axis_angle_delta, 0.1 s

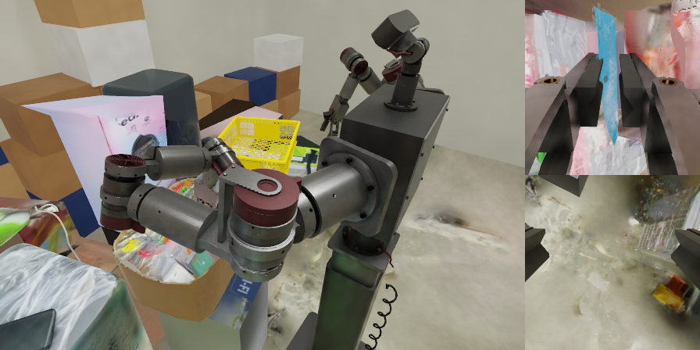R 317 -469 64, 30 1 -95, 63 -76 19, 82. L 447 179 -5, 36 -12 -93, -92 -23 -32, 11. Camera -179 703 704, 48 -67 -56, -81 -58 0

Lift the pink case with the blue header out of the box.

right position: 0.0 0.0 0.0; rotation: -0.75 -0.31 0.59 0.1
left position: 0.0 -0.1 -0.3; rotation: -0.34 0.93 0.10 8.6; gripper: 1.0
